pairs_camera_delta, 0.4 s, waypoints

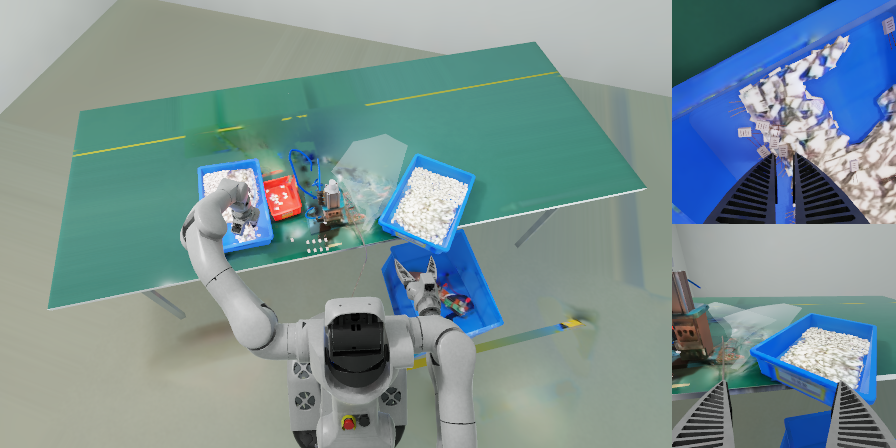R 284 135 1347, -6 -62 78, 100 -7 1, 119. L -368 0 1583, -9 28 96, -96 -27 -1, 19. Camera 1417, -1 -48 -87

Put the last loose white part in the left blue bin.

R: grip=-1 | L: position x=+1 y=-2 z=-1 rotation rx=+0.3 ry=+0.3 rz=-0.4 grip=+1
